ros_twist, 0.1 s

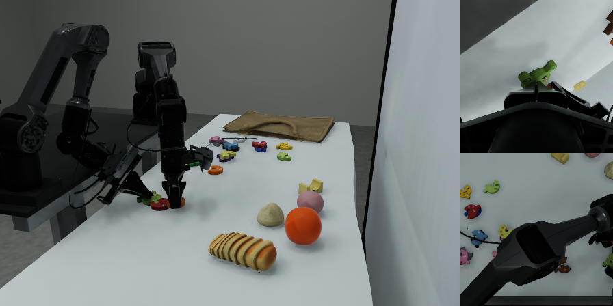R 184 -121 23, 75 22 -62, 21 81 55, 0. L 261 -118 23, 0 -1 -100, -40 92 0, 59. Camera 627 -930 459, -25 91 -34, 96 27 0

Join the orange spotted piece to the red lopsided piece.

right_twist: {linear: {x: 0.000, y: 0.000, z: 0.000}, angular: {x: 0.00, y: 0.00, z: 0.00}}
right_gripper: {position: 0.000}
left_twist: {linear: {x: -0.002, y: 0.002, z: -0.014}, angular: {x: 0.00, y: 0.00, z: 0.00}}
left_gripper: {position: 0.019}
